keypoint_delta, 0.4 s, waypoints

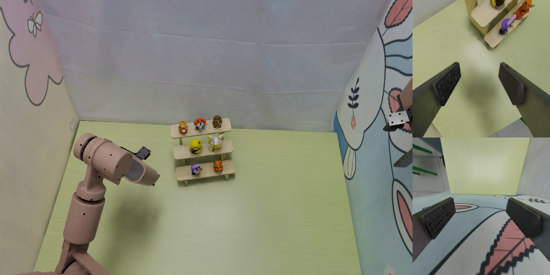R 406 606 355, -1 100 -1, 4 1 100, 82. L -175 883 424, 21 94 28, 82 -1 -58, 59. Camera 1062, 0 85 52, 100 0 0

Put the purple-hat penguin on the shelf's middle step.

R501500498 L588535478497474583484474535
